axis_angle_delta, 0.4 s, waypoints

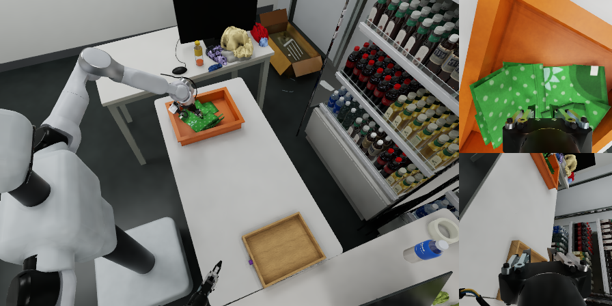R 413 -265 219, 61 62 -50, 47 23 85, 33. L 552 543 44, 35 20 -92, -49 87 0, 28. Camera 403 -415 1131, 17 52 -84, 95 -32 0

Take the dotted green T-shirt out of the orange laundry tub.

right position: 0.0 0.0 0.0; gripper: 3.2
left position: 0.8 0.5 -1.4; rotation: 0.65 -0.75 0.12 0.1; gripper: 2.7
